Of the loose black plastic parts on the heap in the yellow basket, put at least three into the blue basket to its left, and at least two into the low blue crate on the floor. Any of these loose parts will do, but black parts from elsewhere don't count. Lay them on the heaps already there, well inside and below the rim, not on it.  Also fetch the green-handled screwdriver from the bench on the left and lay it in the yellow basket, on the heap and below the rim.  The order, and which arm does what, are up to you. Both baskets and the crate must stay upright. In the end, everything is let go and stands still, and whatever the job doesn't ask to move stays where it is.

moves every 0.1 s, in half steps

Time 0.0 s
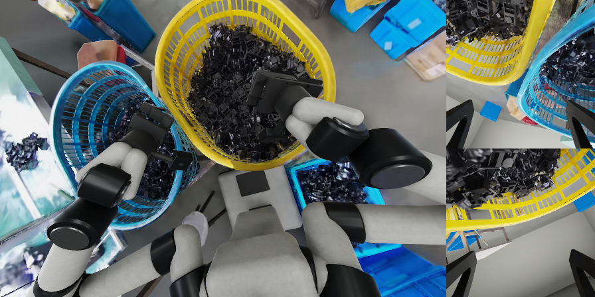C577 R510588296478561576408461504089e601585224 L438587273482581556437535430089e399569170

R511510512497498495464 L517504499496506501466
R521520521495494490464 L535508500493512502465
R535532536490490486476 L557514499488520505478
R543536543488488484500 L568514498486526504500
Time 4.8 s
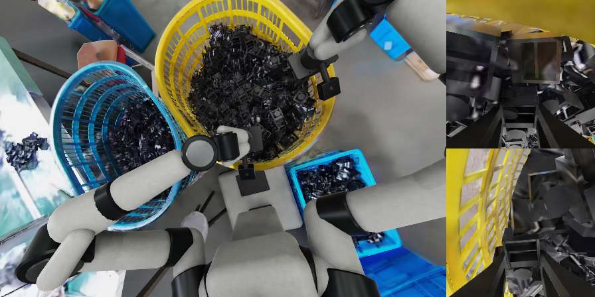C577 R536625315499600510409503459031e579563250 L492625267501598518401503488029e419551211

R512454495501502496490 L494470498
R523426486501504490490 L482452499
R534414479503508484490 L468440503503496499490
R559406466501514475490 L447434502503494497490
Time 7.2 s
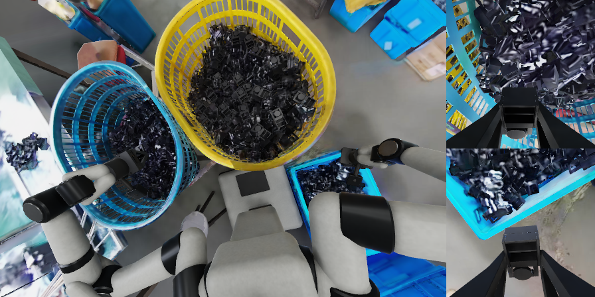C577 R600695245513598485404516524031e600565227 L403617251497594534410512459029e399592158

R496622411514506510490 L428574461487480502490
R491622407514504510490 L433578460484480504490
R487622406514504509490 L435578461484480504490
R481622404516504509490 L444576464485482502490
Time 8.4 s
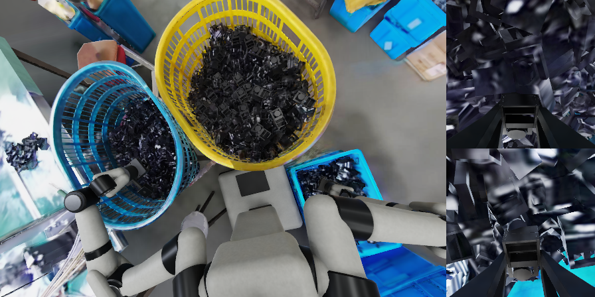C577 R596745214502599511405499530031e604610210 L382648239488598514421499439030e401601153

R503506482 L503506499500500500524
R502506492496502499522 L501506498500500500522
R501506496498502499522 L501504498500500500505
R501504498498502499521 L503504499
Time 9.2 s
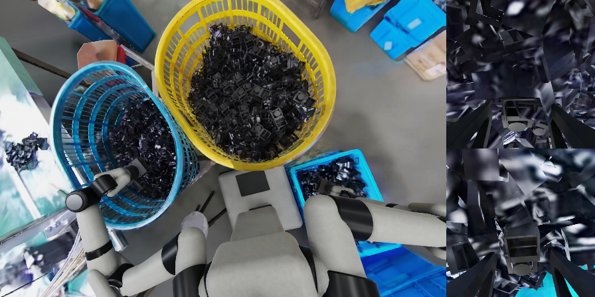C577 R597746212502600509405500530051e604610210 L382649239488598514421499439052e401601153

hold
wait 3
R500478500498498499500 L500488500
R499454504 L501474503
R498420520491490501500 L509456513
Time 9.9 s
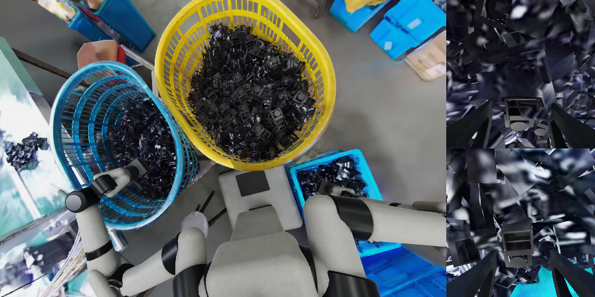C577 R595741211501600506404499529051e604605213 L383647239489598514421500439052e400600154

R502402540489482503500 L509442524504500501500
R502382561484476504506 L517428541505500504495
R498372566480474504506 L524420551507500504495
R491368562478474504500 L534418561506502506500
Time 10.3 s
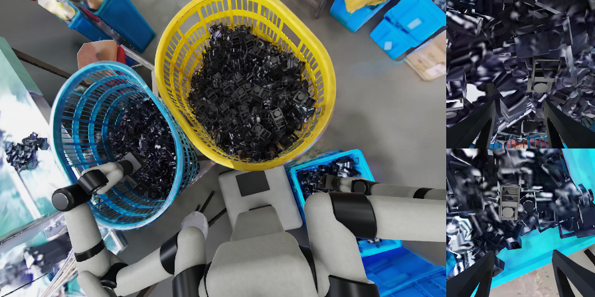C577 R593718221498600492401499514055e603584226 L387635246489598517422502438047e399595158

R491368564480474502500 L539418562505502506500
R486368560482476503500e455378545 L541420563505502506500
R482368564485478502500e449384537 L541422565506502506500
R482368553484480499500 L547426565507504504500
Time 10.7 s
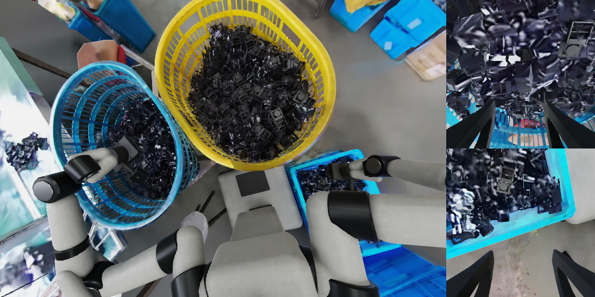C577 R589693232498597478400498498055e595561233 L395622258485597520422501437047e396584166

R481370542484482499500 L553426566507504504500
R471370554489484501500 L557428568507502504500
R472370556492486500500 L559430568507502504500
R467370546492490500500 L561436567507500504500
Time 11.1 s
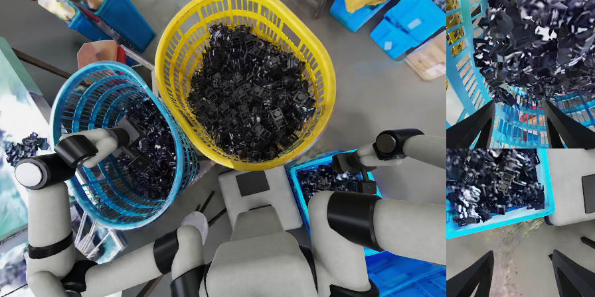C577 R583668241501595468401497488055e586543232 L405610271483596524422502438047e397570175

R463372545496492499500 L565440568507500504500
R459372544498494499500 L572452566505500504500e531414556
R457372543498494499500 L576458565505500504500e537416555
R454376540500494500500e476450455 L582470561505500506500
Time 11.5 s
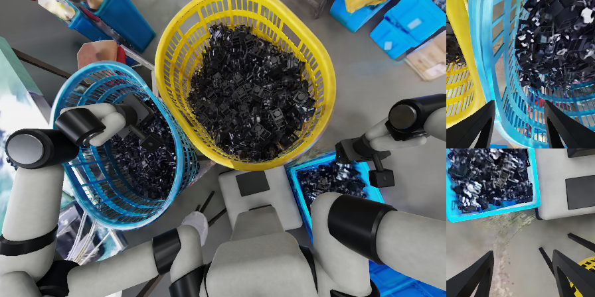C577 R576646249502594466401497484055e579531227 L417602283481594528422503437047e402557185

R448378539e483458455 L587482558
R443382543506496502500 L587498556501500503500
R442384547508496502500 L588510554499498502500
R435392543510494501500 L585538545494498500500
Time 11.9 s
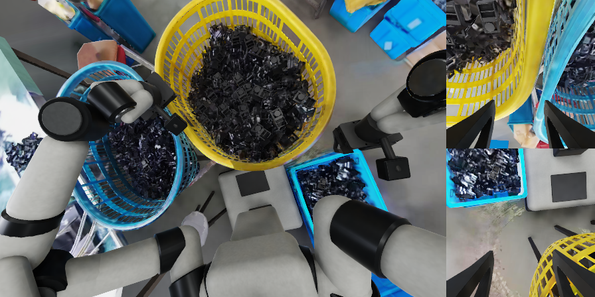C577 R564622257502594467402495480055e574523220 L433601294479593529423503436047e411548197

R426398544513494500500 L578556539490496497500
R411418546516490501500 L561578527483496493500
R401434551520488502500e454478494 L547590519480496492500
R389466549524484503500e465490504 L531594509478496491500e510550555
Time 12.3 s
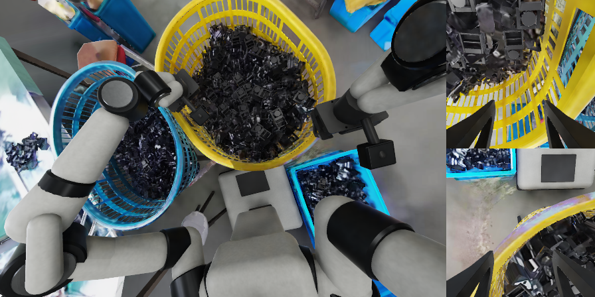C577 R541603269502598481405496471055e562516218 L445616301482597519425499434047e418549210

R388490551529480503500 L518594501478496489500e502560547
R397520543526480504500 L509584497482496490500
R412536536522482503500 L508570496485498493500
R446550519515490500500e520524538 L509550499491500495500
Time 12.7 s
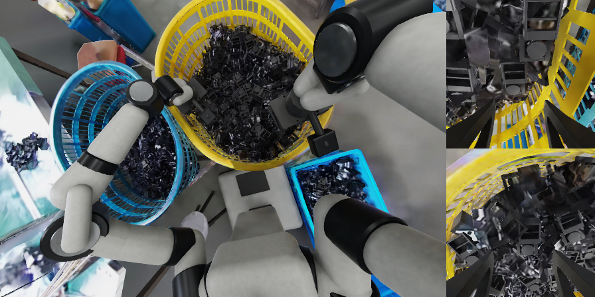C577 R521606277501600499410501457056e556516221 L446632300486599508427495432047e418558217

R472554508506496500500e541532542 L508538500
R489534503 L506522500
R494514500 L504508501
hold
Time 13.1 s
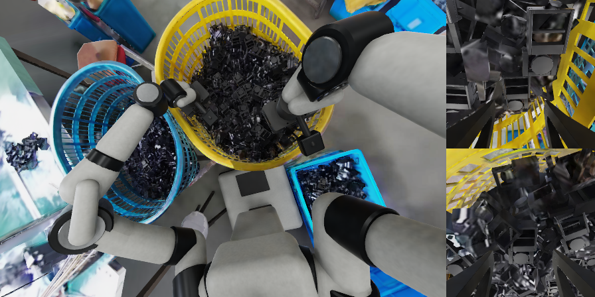C577 R519612278501600500410500456056e561520226 L447636300488599506427496432047e419560218

L503496503
L501498503
L501496503
L501498503
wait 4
R500514500 L501510503
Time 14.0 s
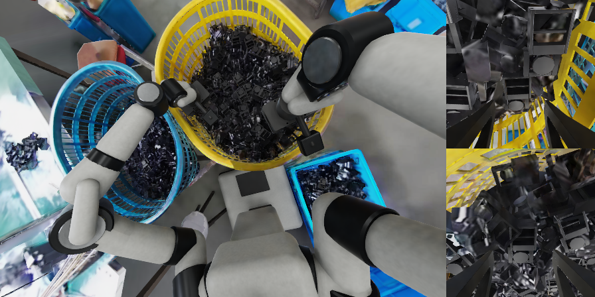C577 R519612278500600501410500456056e561520226 L448636300488599507427496432047e419560219

R499526502 L501524504
R502538501e533530529 L499536504
R504544501e542536534 L498544499499498502500
R499538497 L498534499
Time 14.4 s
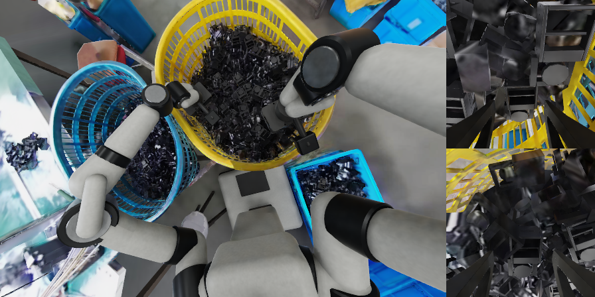C577 R519618279501600501410501456056e566524230 L447642302488599508427496432047e419562220

R499526497 L501524498
R502512501 L499514496
R502508501e522518511 L497510495
R504506501e520516508 L499506496
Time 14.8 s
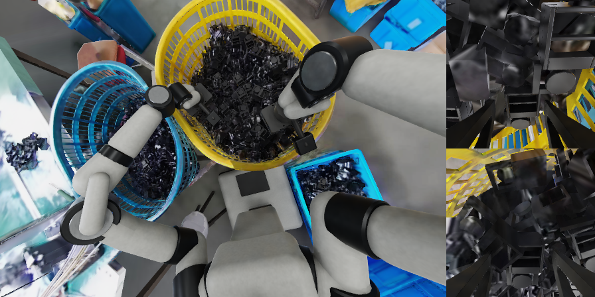C577 R519620279501600502410501456056e568526232 L447643302487599508427496432047e420563221

R499504497 L499506496
R501502498500500500460 L499506496498502499460
R499500497500500500460 L499506496498502499460
R501500498498500499460 L499504496498500499468
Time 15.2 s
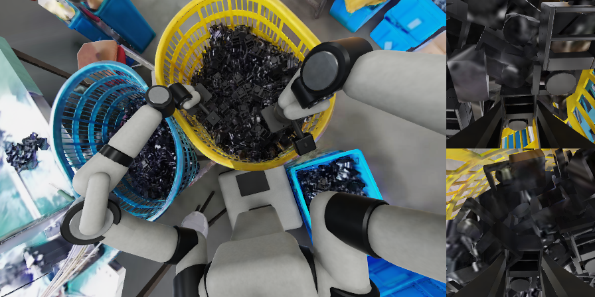C577 R519621279500600501410501456029e569527232 L447644302487599508427496432030e420563221

R500500500498500499471e507506504 L499502497498500499472
R500502500500500500472e508506502 L499502497498500499472
R502502501500500500472 L499502497498500499472
R502500501 L501502498
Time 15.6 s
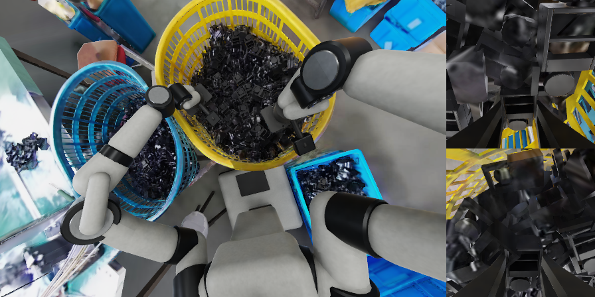C577 R518621279500600501410501456029e569527232 L447644301488599507427496432030e420563220

L501502498
hold
R507478498 L500484500
R514456496499502497490 L500468500
R544438495498508493490 L499444502502500501490
R567434491495512490490 L496426505
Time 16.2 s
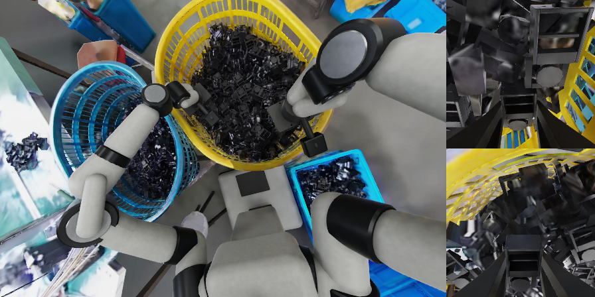C577 R524613277503600498409502459029e570525227 L447640301487599506427494432030e419561219

R596436486492516485490e515480450 L492408506509498499490
R614436485493518483490e513480450 L494398506513498498490
R624458478488522484490 L486390504516498496490
R629476477488522484490 L485390502514500496490e479480460
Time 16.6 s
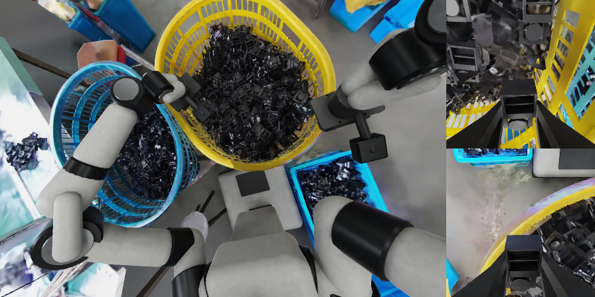C577 R548604272513598488404509472029e573522219 L444622301488599513427500431030e417556213

R624520471486526485490 L476392497514498496490e476488457
R614552468487526488490 L468394496514496496490
R594586468487522494490 L453400490514496496490
R576604471490520497490 L445404483513496498490
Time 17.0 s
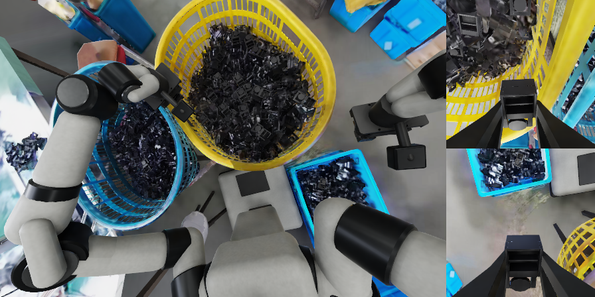C577 R571615266517595476402514488029e579525218 L436605299490598519428506431030e412554205

R557618471494518500490 L429430472507496498490
R554624468494516500490 L419450465503496497490
R544626467495514503490 L410478460499494497490
R539628468496516505490 L411496456499494497490
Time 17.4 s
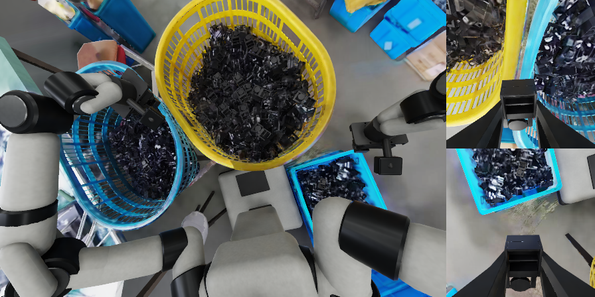C577 R582640259514594470401514499029e588536221 L421598292491598519430508429030e407556197

R537628468500514506490 L415510455498496499490e478508456
R538628466501514504490 L414520453496496501490e479506458
R533628462503512505490 L424526454496496501490
R536628459505512506490 L432522456497498501490
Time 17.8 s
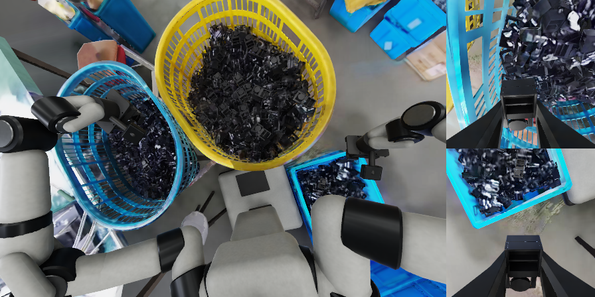C577 R590665252509595471401512509029e595548225 L404604283491598515432505427030e402559189

R534628450505510506490 L431536454497498501490
R536628450507510504490 L427548450496496501490
R536626444509510505490 L432554448496494501490e483528461
R535626440510508503490 L436554449496494501490e486526462
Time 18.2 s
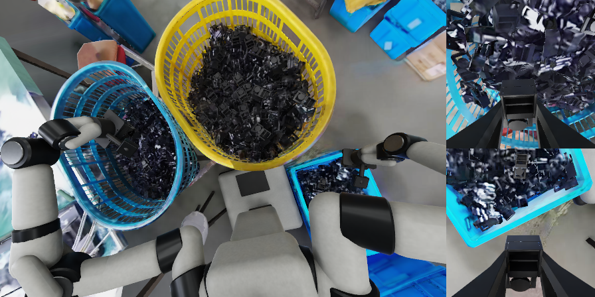C577 R598690243505597477402508516029e599563227 L390616271490599509435500424030e398566182

R536624436511508504490 L443548455
R533624433513508504490 L447546461504498501490
R535622427513508504490 L446560458
R533622426513506504490 L449568455501496498490
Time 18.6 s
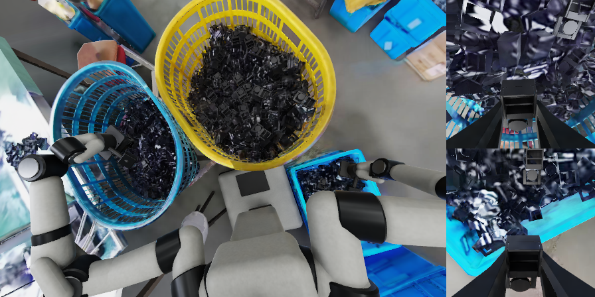C577 R606714232502599487402505522029e603581226 L379627263489599508435499424030e396575176

R531622426514506502490 L455566461
R529622427514506502490 L456564466503494499490
R517610445515506505490 L468558474
R515596452511504504490 L475550480
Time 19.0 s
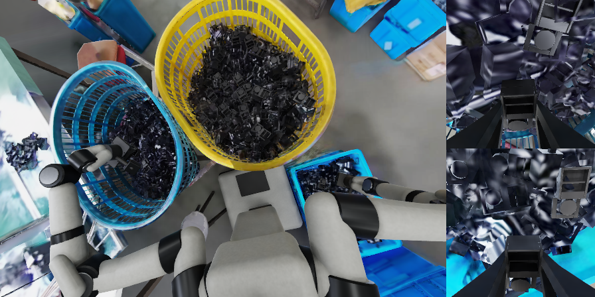C577 R613737219501600497403502525029e604602218 L372641256489599508437499423029e395582172

R504572466508502502490 L486538491502498501490
R500556481 L490528497
R497532495e499534468 L493516502
R497516501e503516478 L494508505e499488502
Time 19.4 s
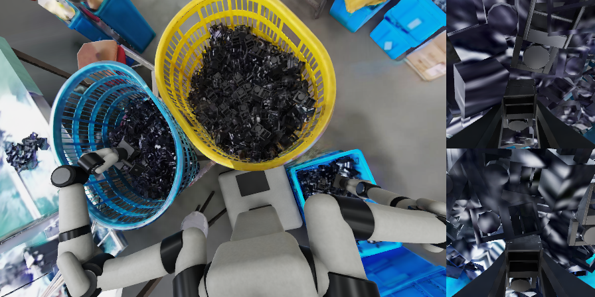C577 R613746219500600502404499527029e603613211 L371648254490599507437499422029e395584171

R500506485 L496500507502498501524e499484504
R504504480 L499490510503500503524
R504502495498500499524 L497490510503500503522
R503504497501500498524 L497490510503500503505
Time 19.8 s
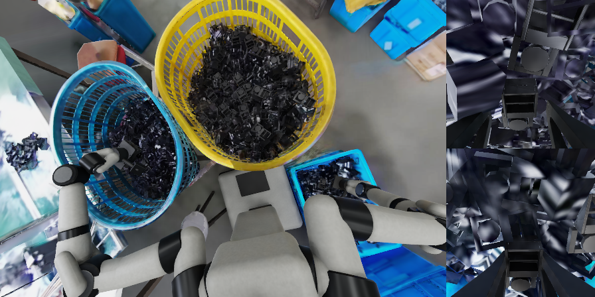C577 R613747216500600500404499527038e603613209 L370649254490599507438499422051e395583172

R503502499501500498522 L498490508
R502502501500500500506 L498490508
L500490508
L500494506
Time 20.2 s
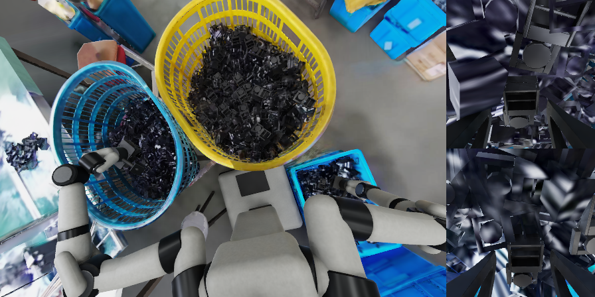C577 R614747216500600500404500527051e603614209 L370648254489599507438499422052e395583171

L499496504
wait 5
R500488500 L506478502
R501476498 L510456503503500499500
R502454501 L535432509507500498500
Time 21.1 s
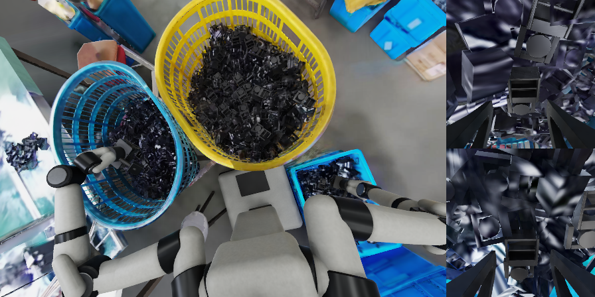C577 R613744216499600500404499527051e603611211 L371643255488599509438500422052e395582170

R506442500 L558422516509502497500
R510434503 L582418519512502495505
R512432508 L588414521514500496505
R509442511 L599416520514502494500
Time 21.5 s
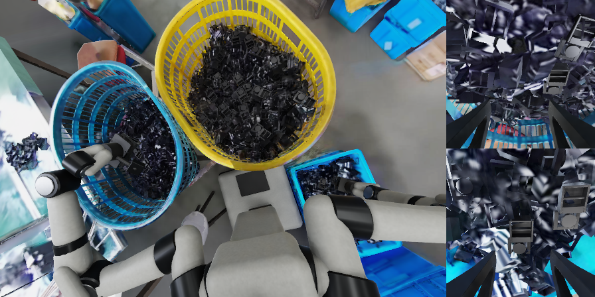C577 R613733216499600500404499526051e605600218 L387626260491598518437508422056e396584166

R508454509 L601420519513500493500
R505476506 L605426518510500495500
R503490503 L608430517509502497500
R502496501 L613438514508502496500
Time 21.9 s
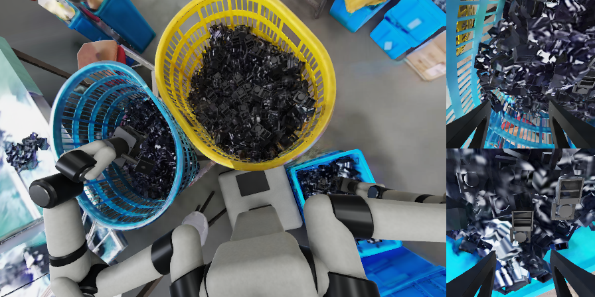C577 R613729216500600500403500526051e605595220 L408611264494596527439517423056e396581166

L615442513508502496500
L622450510505502497500
L627456510503502497500
L630468507499502496500
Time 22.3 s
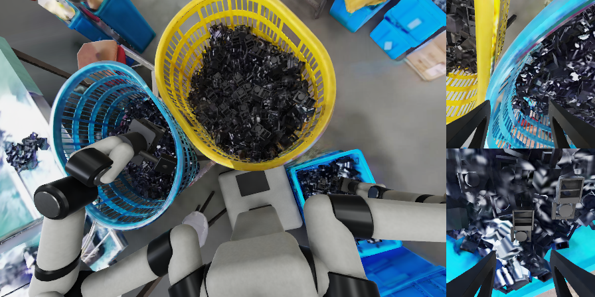C577 R614729216500600500404500526051e605595220 L432601267497595530440522423056e398570170

L630474505497502495500
L631484503494502494500
L631490503491502495500e543412557
L632502501488504492500e548426567
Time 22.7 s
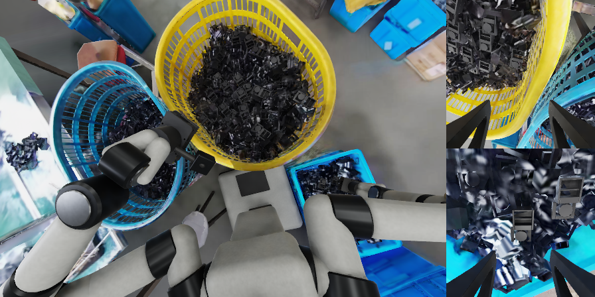C577 R614729216500600500404500526051e605595221 L459595268502596529439524424056e405551179

L630514500483504486500
L625530501476502482500
L631528503475506480500
L626540505470506476500
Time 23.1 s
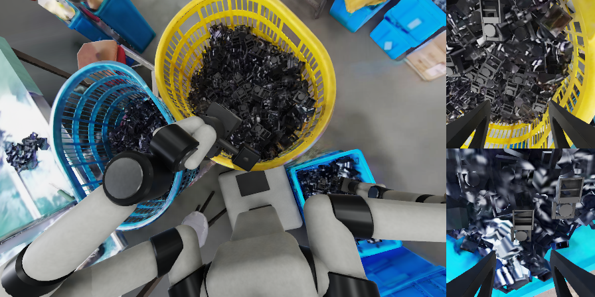C577 R614729216500600500404500527051e605595221 L485599269516598516441522423056e416541194

L624550505465506472500
L608558502465506472500e539528591
L592560501468506474500e528544584
L557560497479504481500
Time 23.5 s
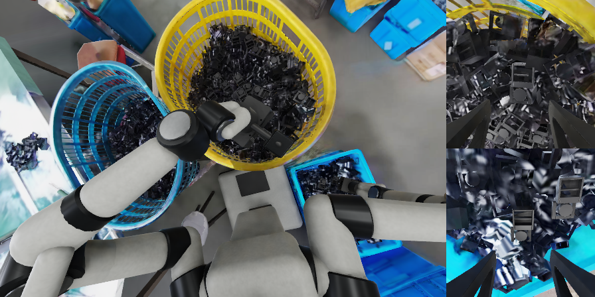C577 R614729216500600500404500527051e605595221 L503608270531595497441517421056e423544210

L530556497488502490500
L511530497495500496500
L505512497
L501504498
